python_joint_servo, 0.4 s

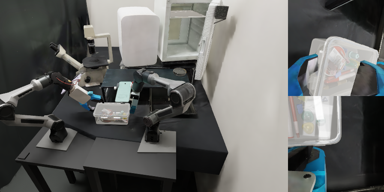R joints 46 49 -35 1 60 90, 136 -148 65, 27 24 -93, 96 -2 27, 9. L joints -32 48 -40 -19 56 90, 145 62 87, 33 -57 -75, 21 -73 65, 61. Camera -714 -240 786, 81 2 -58, 3 -100 1
right.servo_j([0.811, 0.858, -0.604, 0.011, 1.039, 1.567])
right.gripper.move(0.009)
left.servo_j([-0.554, 0.841, -0.706, -0.328, 0.971, 1.563])
left.gripper.move(0.061)

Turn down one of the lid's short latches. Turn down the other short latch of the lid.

right.servo_j([0.746, 0.832, -0.596, 0.043, 1.058, 1.499])
left.servo_j([-0.470, 0.816, -0.696, -0.380, 1.010, 1.653])
left.gripper.move(0.060)
